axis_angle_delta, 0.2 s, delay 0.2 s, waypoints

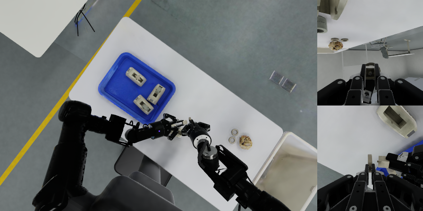R 350 -13 177, 29 29 -91, -71 71 0, 8. L 321 23 147, 66 -61 -43, 71 70 10, 17. Camera 306 148 1003, 3 2 -100, 56 -83 0

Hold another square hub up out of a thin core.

right position: 0.0 0.0 -0.1; rotation: -0.89 0.08 0.45 0.2; gripper: 0.1
left position: -1.3 0.8 0.2; rotation: 0.23 0.97 0.06 11.2; gripper: 1.1
